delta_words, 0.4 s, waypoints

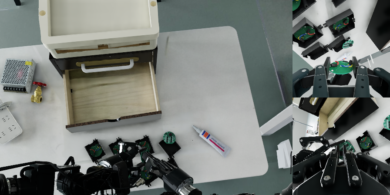R 4 921 115, -62 50 60, 63 77 1, 11. L -8 942 121, 64 67 37, -12 -40 91, 44. Camera 1048, 0 95 32, 100 0 0

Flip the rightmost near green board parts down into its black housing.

R right 0 tipaway 0 open 15 L right 0 close 10
